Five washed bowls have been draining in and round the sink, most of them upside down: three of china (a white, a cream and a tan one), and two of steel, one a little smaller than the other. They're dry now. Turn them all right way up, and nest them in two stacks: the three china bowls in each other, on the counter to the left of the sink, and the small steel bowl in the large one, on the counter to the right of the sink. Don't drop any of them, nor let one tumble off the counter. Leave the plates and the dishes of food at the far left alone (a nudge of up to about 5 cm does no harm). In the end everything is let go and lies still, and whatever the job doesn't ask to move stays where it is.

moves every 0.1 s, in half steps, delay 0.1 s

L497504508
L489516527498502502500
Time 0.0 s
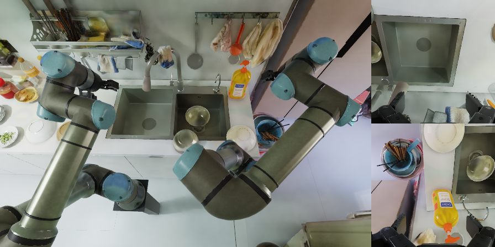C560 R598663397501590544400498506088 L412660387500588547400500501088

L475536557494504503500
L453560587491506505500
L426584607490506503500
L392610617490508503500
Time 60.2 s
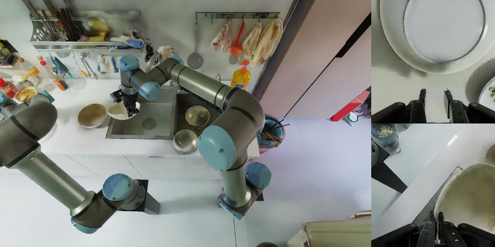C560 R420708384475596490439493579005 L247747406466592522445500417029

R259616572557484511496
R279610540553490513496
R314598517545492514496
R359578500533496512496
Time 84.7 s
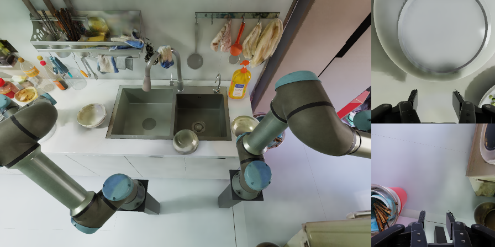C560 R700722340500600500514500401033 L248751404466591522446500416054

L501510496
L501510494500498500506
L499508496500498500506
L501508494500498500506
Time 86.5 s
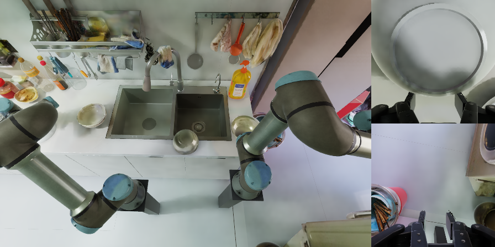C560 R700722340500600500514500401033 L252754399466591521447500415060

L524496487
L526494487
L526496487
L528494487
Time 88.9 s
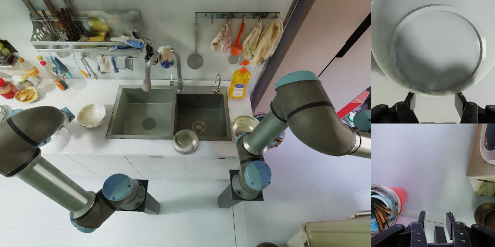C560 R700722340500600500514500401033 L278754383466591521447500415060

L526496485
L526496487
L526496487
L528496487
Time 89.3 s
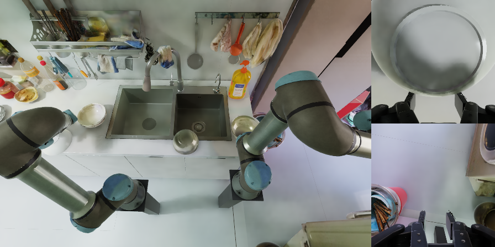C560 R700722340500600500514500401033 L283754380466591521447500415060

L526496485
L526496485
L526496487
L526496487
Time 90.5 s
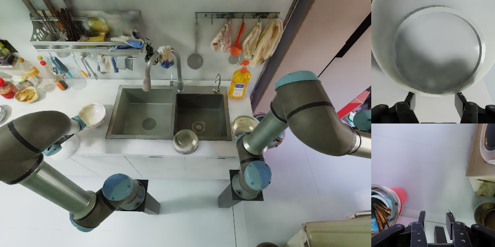C560 R700722340500600500514500401033 L297753372466591521447500415060

L502476502
L496468503502502498500
L492468503504504497500
L493470495511512489500
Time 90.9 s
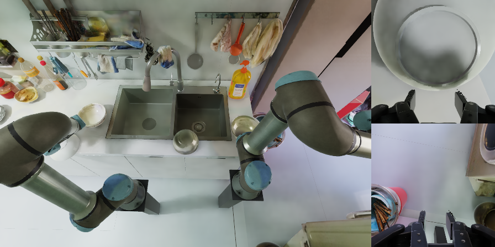C560 R700722340500600500514500401033 L297750372467592523446501416060

L493472491516518484500
L492472485521526478500
L492474485521528476500
L492476481523530475500
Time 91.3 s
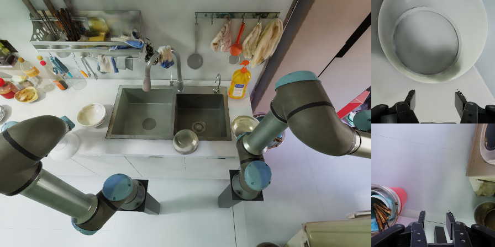C560 R700722340500600500514500401033 L295745369482591536436517425060

L494480483522528473500
L494480481523528475500
L494480483521528475500
L495480479523530475500
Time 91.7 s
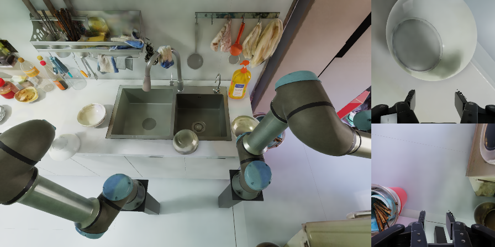C560 R700722340500600500514500401033 L294741366504586550429538441060

L492478481524530473500
L492478481523528475500
L492478481523528475500
L494478481521528475500
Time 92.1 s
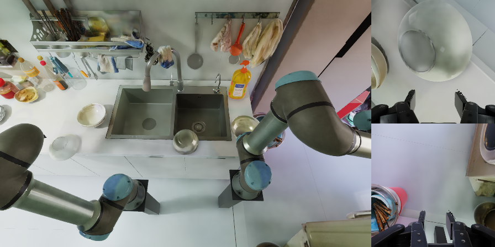C560 R700722340500600500514500401033 L294738363525577558427555459060

L493478479523528475500
L494478481523528475500
L493480479523528475500
L492478481523530475500
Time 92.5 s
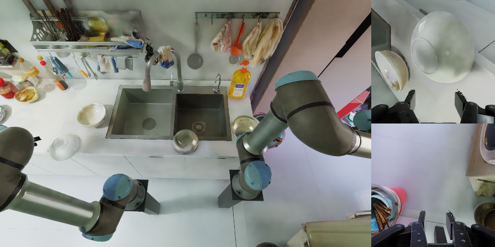C560 R700722340500600500514500401033 L293734359547563562432571480060

L493478479523530475500
L493478479523530475500
L493480479521528475500
L493480479521528475500
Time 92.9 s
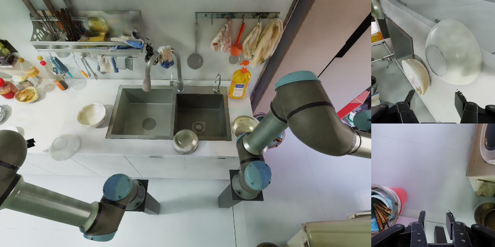C560 R700722340500600500514500401033 L292730356567545559443582503060

L493480479523528475500
L493480477524528473500
L493480477524528473500
L494484481519524478496
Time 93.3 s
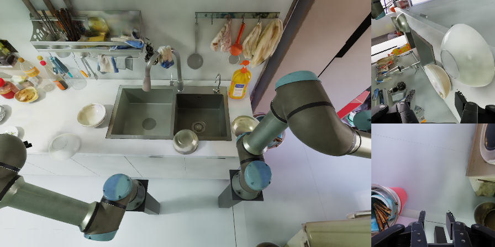C560 R700722340500600500514500401033 L290726352583524551459588524060

L494488485516520484500
L499494494507512491500
L500498498502506496500
hold
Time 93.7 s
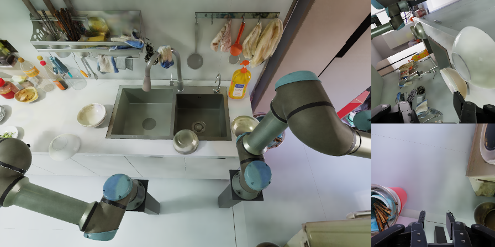C560 R700722340500600500514500401033 L289724349590512543471589536056

hold
hold
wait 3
L502512496499494492500
L512548485498480469500
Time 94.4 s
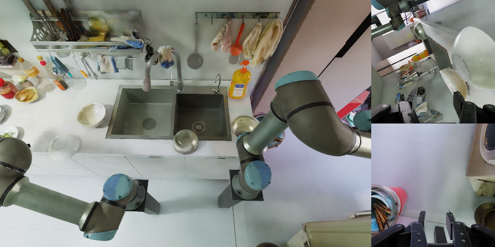C560 R700722340500600500514500401033 L290724349590512542471589535056

L524596471495460443500
L531638460492444424500
L536650456488438422500
L536638458485446431500
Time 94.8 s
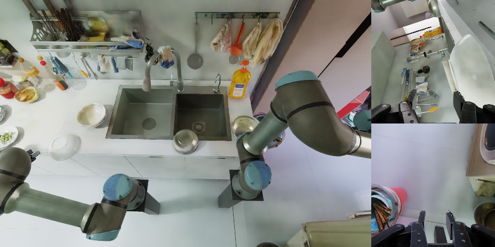C560 R700722340500600500514500401033 L295744343572482567500596527056

L528600469488462452500
L514550484493482477500
L503518494499494494500
L500506498
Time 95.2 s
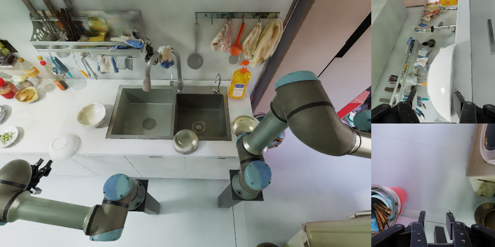C560 R700722340500600500514500401033 L298756340555472579516596523056

L500504498
L500504498
L500504498
L500504498
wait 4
L507500509
L512498518
L517496526
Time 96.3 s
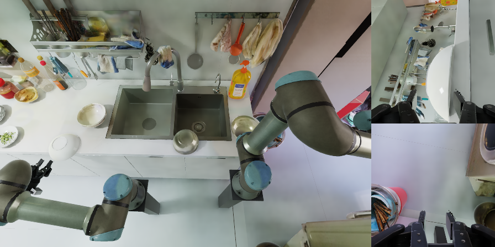C560 R700722340500600500514500401033 L299757340555472579516596523056

L517492528
L517492526
L517492526
L515486524500500502493
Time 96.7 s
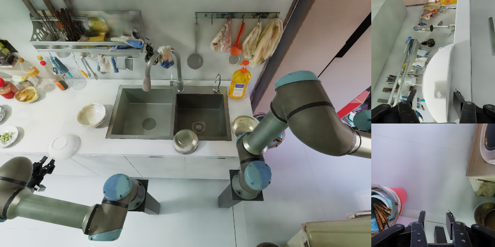C560 R700722340500600500514500401033 L302756344555472579516596523056

L513482522500500502493
L507474511500500500483
L501470504500500500489
L500464502500500500483
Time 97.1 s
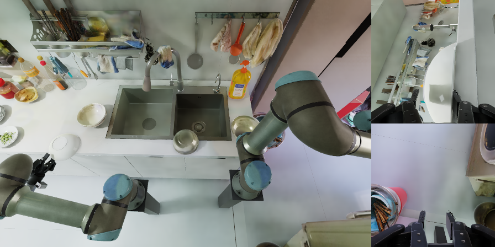C560 R700722340500600500514500401033 L304754347555472579516596523044

L501464504500500502493
L503464506498500500488
L505466509498500502495
L505466511498502502490
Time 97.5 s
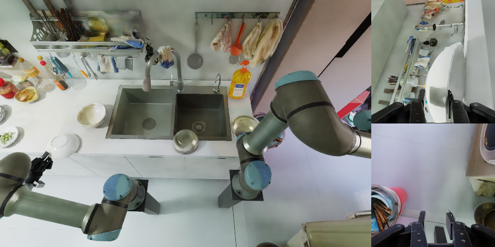C560 R700722340500600500514500401033 L304748348554472579516596522029

L507468511498502502495
L506468513498500502487
L508468513498500504491
L508468513498500504483
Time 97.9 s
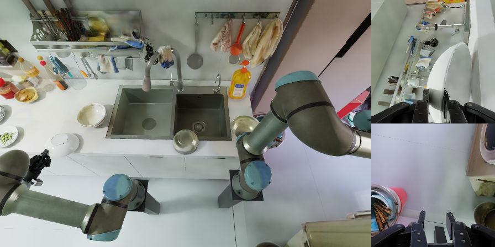C560 R700722340500600500514500401033 L305743349555474579515597521018

L508470513496500503488
L508472515496500501486
L508472515496500503486
L510472515
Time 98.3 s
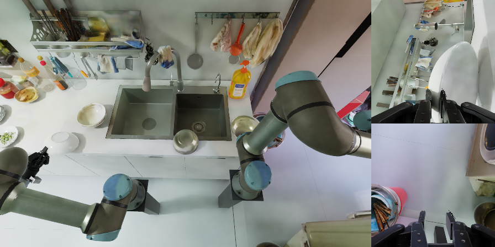C560 R700722340500600500514500401033 L307738351555477580514597519013

L510472515498500504490
L512472518498500504490
L512472518496500503490
L512472518
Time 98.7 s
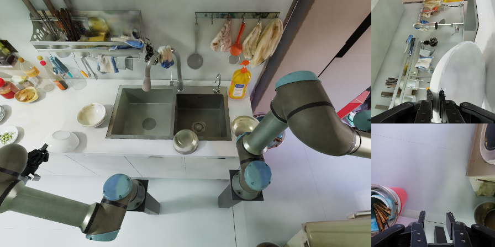C560 R700722340500600500514500401033 L308734354556479580512598517010

L512474520496500503491
L512476520
L514476520496500503492
L514476520
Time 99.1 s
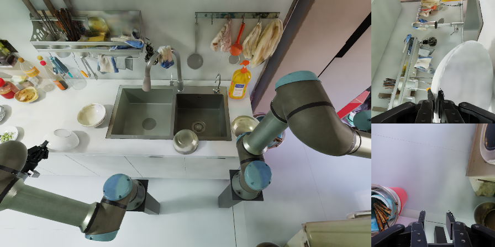C560 R700722340500600500514500401033 L310730357556482581511598515008

L513476522496500503493
L513478522
L513478522496500503495
L514482518
